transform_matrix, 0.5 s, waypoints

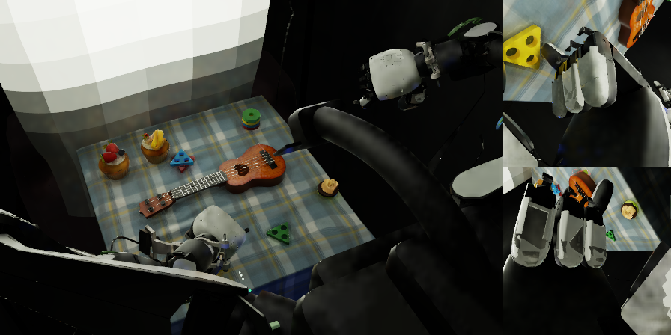R 414 -367 153, 1 0 -100, -45 -90 -1, 58, tips 40 116 72, 44 37 85, 26 79 3, 39 82 -12, 57 74 -22. L 275 100 18, -1 1 -100, 62 -78 -1, 41, tips 23 -105 81, 23 -43 87, 19 -76 14, 35 -75 4, 52 -75 -7. Camera -245 248 857, 62 -29 -73, -42 -91 0
right matrix: 0.895 -0.446 0.007 0.414 -0.446 -0.895 0.003 -0.367 0.004 -0.006 -1.000 0.153; gripper: 0.058; thumb: 0.040 0.116 0.072; index: 0.044 0.037 0.085; middle: 0.026 0.079 0.003; ring: 0.039 0.082 -0.012; little: 0.057 0.074 -0.022
left matrix: 0.781 0.624 -0.009 0.275 0.624 -0.781 0.009 0.100 -0.001 -0.013 -1.000 0.018; gripper: 0.041; thumb: 0.023 -0.105 0.081; index: 0.023 -0.043 0.087; middle: 0.019 -0.076 0.014; ring: 0.035 -0.075 0.004; little: 0.052 -0.075 -0.007

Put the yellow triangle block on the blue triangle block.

right matrix: 0.897 -0.442 0.007 0.414 -0.442 -0.897 0.002 -0.368 0.006 -0.005 -1.000 0.154; gripper: 0.061; index: 0.044 0.038 0.085
left matrix: 0.779 0.627 -0.007 0.276 0.627 -0.779 0.002 0.101 -0.004 -0.006 -1.000 0.028; gripper: 0.035; thumb: 0.023 -0.104 0.081; index: 0.023 -0.044 0.087
